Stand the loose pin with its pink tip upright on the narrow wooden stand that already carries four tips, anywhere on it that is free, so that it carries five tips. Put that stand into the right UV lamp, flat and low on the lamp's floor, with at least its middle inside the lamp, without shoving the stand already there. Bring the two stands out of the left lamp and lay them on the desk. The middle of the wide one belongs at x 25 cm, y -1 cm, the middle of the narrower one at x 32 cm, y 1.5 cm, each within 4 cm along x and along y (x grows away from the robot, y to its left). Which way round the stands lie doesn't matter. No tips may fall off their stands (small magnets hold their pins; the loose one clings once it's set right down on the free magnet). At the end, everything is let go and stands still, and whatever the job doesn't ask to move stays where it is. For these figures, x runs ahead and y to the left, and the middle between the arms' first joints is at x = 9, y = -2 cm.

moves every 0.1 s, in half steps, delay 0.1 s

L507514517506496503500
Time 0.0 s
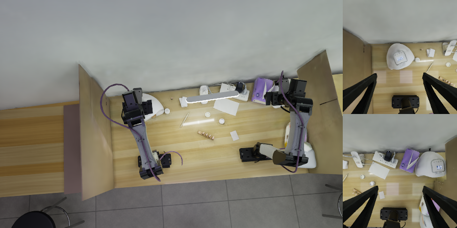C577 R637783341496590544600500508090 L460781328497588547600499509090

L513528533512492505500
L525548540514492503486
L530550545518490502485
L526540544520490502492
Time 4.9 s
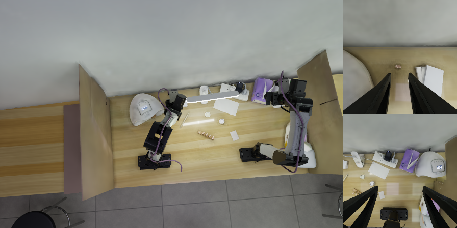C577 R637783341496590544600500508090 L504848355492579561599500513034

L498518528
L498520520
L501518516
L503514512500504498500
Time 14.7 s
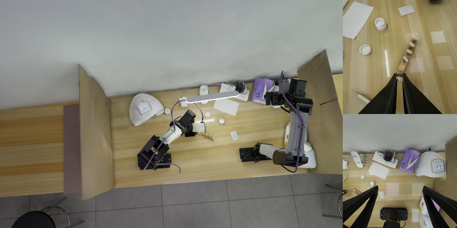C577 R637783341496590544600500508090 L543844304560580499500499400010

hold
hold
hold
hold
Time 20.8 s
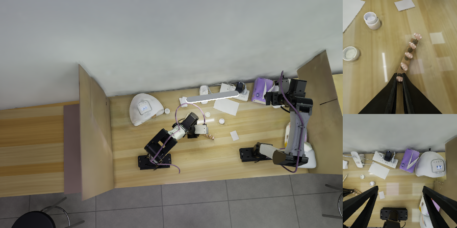C577 R637783341496590544600500508090 L548853303562578499499499400010

L498492498
L498492500
L498492500
L500492500
L504492500
L506492501
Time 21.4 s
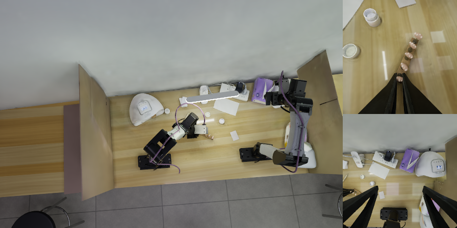C577 R637783341496590544600500508090 L547853303560580499500499400010

L506494503
L506494503
L506494503
L506494503
L506494501
L500492500
L496490502
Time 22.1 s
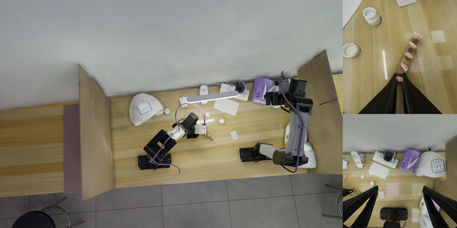C577 R637783341496590544600500508090 L546853303560580499500499400010

L498490502
L502490502
L504490504
L506490504503502494500
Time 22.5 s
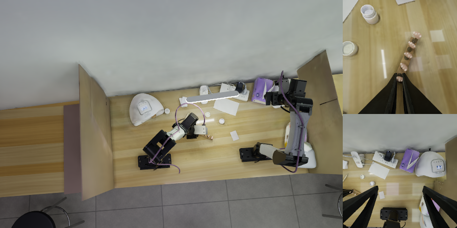C577 R637783341496590544600500508090 L545853302559581498500498400010

L505490506503502494500
L507490507503502494500
L507490507503502494500
L508490505503502494500
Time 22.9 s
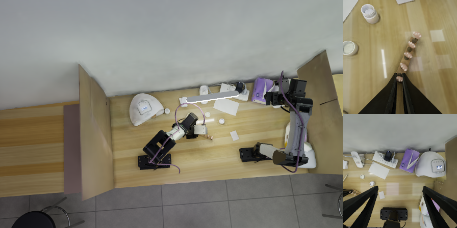C577 R637783341496590544600500508090 L545853302559581498500498400010

L508492503
L508494503
L508496503
L506496503
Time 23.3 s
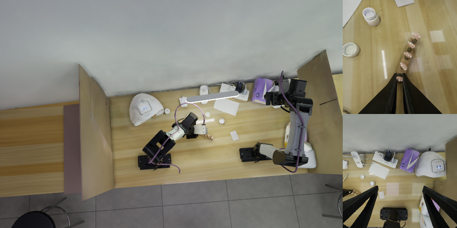C577 R637783341496590544600500508090 L546852302560580498499498400010

L504498502
hold
hold
hold
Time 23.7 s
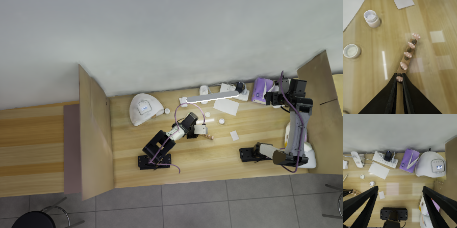C577 R637783341496590544600500508090 L546852303561580499499499400010

hold
L500506500
L500512500
L498512500
L496514496
L495516494
